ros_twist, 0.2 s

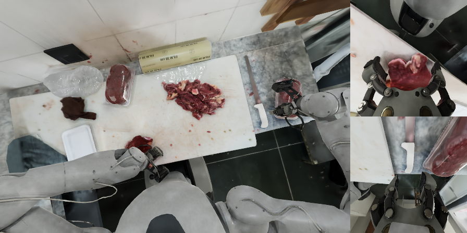R 264 -577 107, 0 0 -100, 0 -100 0, 54. L 170 71 -1, -22 -14 -96, -54 84 0, 121. Camera 311 -92 782, 7 -2 -100, -25 -97 0

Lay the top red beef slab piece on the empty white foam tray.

right_twist: {linear: {x: 0.000, y: 0.000, z: 0.000}, angular: {x: 0.00, y: 0.00, z: 0.00}}
right_gripper: {position: 0.056}
left_twist: {linear: {x: 0.000, y: -0.001, z: 0.004}, angular: {x: 0.00, y: 0.00, z: 0.00}}
left_gripper: {position: 0.112}
